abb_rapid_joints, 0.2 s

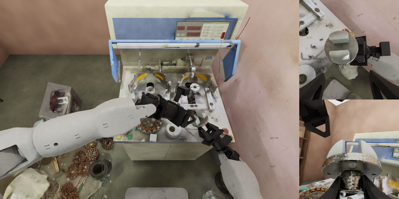R joints 20 -13 0 90 -31 46 54, 430 -181 192, 61 65 46, 66 -73 16, 30. L joints 43 42 -71 -118 94 40 -18, 419 -95 284, 11 -76 -63, -71 -51 49, 61. Torso joints -135. Base. Head 0 58. Camera 160 60 831, 53 0 -85, 0 -100 0
T_ROB_R: MoveAbsJ [20.3,-13.5,-0.2,90.2,-30.6,45.7,54.2], vmax, fine, tool0;
T_ROB_R: g_MoveTo 30.4;
T_ROB_L: MoveAbsJ [42.8,42.1,-71.5,-117.7,94.2,39.7,-18.0], vmax, fine, tool0;
T_ROB_L: g_MoveTo 60.7;
Set_torso [-135.4];
Set_base [0.0,0.0,0.0];
Set_head [0.0,57.9];

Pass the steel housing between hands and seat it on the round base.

T_ROB_R: MoveAbsJ [21.2,-12.7,-1.8,92.0,-28.0,43.0,54.4], vmax, fine, tool0;
T_ROB_R: g_MoveTo 0.0;
T_ROB_L: MoveAbsJ [43.9,42.3,-73.2,-117.7,94.9,38.1,-17.9], vmax, fine, tool0;
T_ROB_L: g_MoveTo 62.0;
Set_base [0.0,-0.1,0.0];
